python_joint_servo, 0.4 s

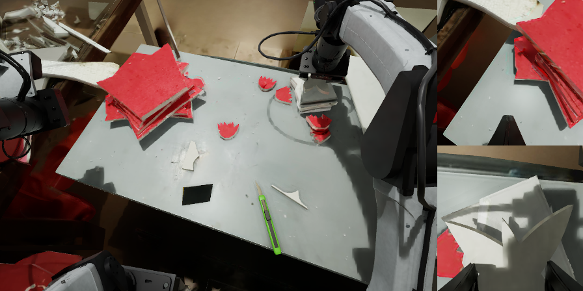R joints 11 139 128 -61 8 16, 543 -152 85, 33 -8 -94, -12 -99 4, 51. L joints 32 67 54 -34 7 7, 294 391 203, 65 27 -72, 38 -93 0, 0. Camera 54 0 566, 47 13 -87, 15 -99 -7
right.servo_j([0.188, 2.434, 2.240, -1.056, 0.140, 0.275])
right.gripper.move(0.051)
left.servo_j([0.562, 1.165, 0.947, -0.588, 0.124, 0.130])
left.gripper.move(0.000)

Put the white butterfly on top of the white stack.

right.servo_j([0.177, 2.426, 2.227, -1.020, 0.105, 0.256])
right.gripper.move(0.047)
